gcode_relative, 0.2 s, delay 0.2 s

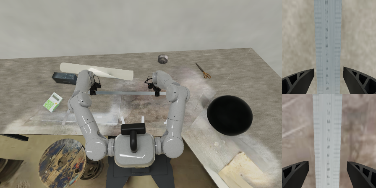R 502 -195 12, 0 0 -100, 100 -7 0, 50. L 537 362 12, 0 0 -100, -100 6 0, 50. Camera -140 -47 1257, 46 0 -89, -4 -100 -2

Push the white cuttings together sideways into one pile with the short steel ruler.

T1 G91 G1 X0.3 Y-2.5 Z15.4 A0.0 B0.0 C0.0 S50.0
T2 G91 G1 X-3.9 Y7.9 Z17.1 A0.0 B0.2 C-4.8 S50.5
